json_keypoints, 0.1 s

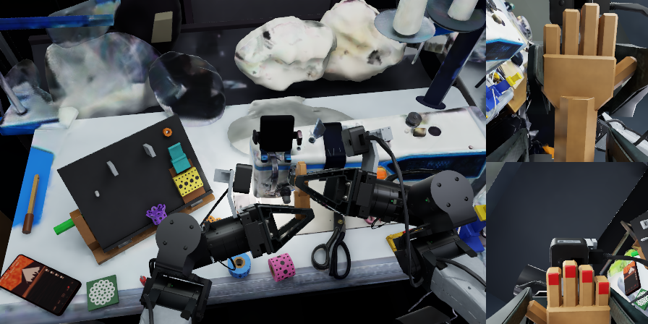R 205 -18 331, 28 95 16, 56 -2 -83, 49. L 172 -12 294, 16 -98 11, -53 1 85, 52. Camera -95 109 820, 58 -7 -81, -13 -99 0
{"right": {"points": [172.3, -131.3, 311.4, 185.8, -16.9, 359.6, 224.9, -18.4, 302.4]}, "left": {"points": [152.5, 106.1, 280.7, 152.6, -11.1, 324.9, 190.8, -12.0, 263.9]}}

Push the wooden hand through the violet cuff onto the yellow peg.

{"right": {"points": [172.5, -130.8, 308.7, 190.6, -16.2, 350.5, 221.5, -17.8, 303.4]}, "left": {"points": [152.0, 107.6, 281.0, 152.1, -9.6, 325.3, 190.4, -10.5, 264.2]}}
